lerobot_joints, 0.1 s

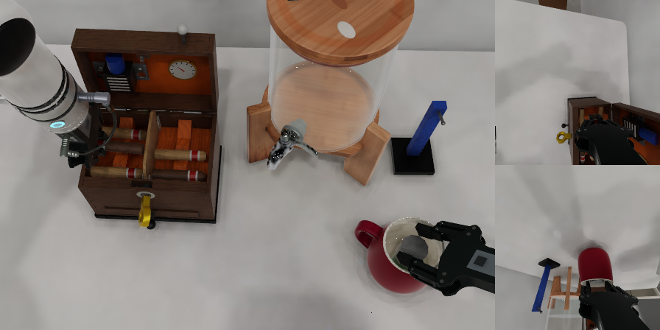R joints -7 76 -121 -85 126 33 85, 318 -216 98, 51 63 -59, -77 63 0, 40. L joints -60 -91 117 64 -58 -82 -124, 456 185 140, 23 -2 -97, 97 -9 23, 14. Camera 111 6 768, 44 -2 -90, -4 -100 0
{"right_j1.pos": -6.6, "right_j2.pos": 75.9, "right_j3.pos": -121.0, "right_j4.pos": -85.4, "right_j5.pos": 126.0, "right_j6.pos": 32.8, "right_j7.pos": 84.8, "right_grip.pos": 64, "left_j1.pos": -60.2, "left_j2.pos": -90.6, "left_j3.pos": 117.0, "left_j4.pos": 64.4, "left_j5.pos": -58.3, "left_j6.pos": -81.9, "left_j7.pos": -123.6, "left_grip.pos": 22}

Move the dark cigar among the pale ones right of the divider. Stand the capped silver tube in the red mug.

{"right_j1.pos": -9.8, "right_j2.pos": 70.2, "right_j3.pos": -118.6, "right_j4.pos": -91.2, "right_j5.pos": 127.5, "right_j6.pos": 33.9, "right_j7.pos": 86.3, "right_grip.pos": 65, "left_j1.pos": -61.0, "left_j2.pos": -87.4, "left_j3.pos": 115.5, "left_j4.pos": 69.1, "left_j5.pos": -60.2, "left_j6.pos": -86.2, "left_j7.pos": -125.2, "left_grip.pos": 14}
